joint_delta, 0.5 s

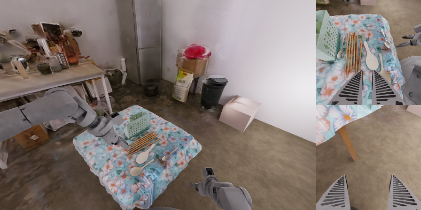R joints -67 0 1 -101 1 -54 -1, 438 -235 -124, 51 -1 -86, -2 -100 0, 119. L joints 7 70 48 -115 -53 64 -29, 501 198 159, 23 -40 -89, -79 -61 7, 25. Base. Camera 40 27 721, 84 0 -54, 1 -100 0

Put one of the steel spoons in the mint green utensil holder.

L500500500500500500500501 B518484505
